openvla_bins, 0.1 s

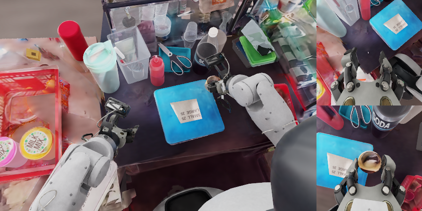R 225 -92 918, -27 -18 95, 89 -43 17, 66. L -106 64 777, 29 -35 89, 91 38 -15, 59. Camera 954, 0 -36 -93

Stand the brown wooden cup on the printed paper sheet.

122 130 127 128 129 127 96 128 128 128 128 128 128 126
